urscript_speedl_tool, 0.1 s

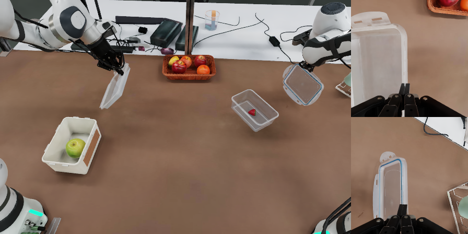R 634 684 845, 30 93 23, 90 -35 25, 2. L -244 639 774, 42 91 -3, 91 -42 -4, 2. Camera 863, 0 78 63, 100 0 0

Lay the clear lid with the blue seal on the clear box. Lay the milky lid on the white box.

speedl(in_tool([-0.010, -0.011, -0.009, -0.70, -0.01, -0.14]), a=5) # right
rq_move(254) # right
speedl(in_tool([0.004, 0.033, 0.000, -0.73, 0.06, -0.07]), a=5) # left
rq_move(254) # left
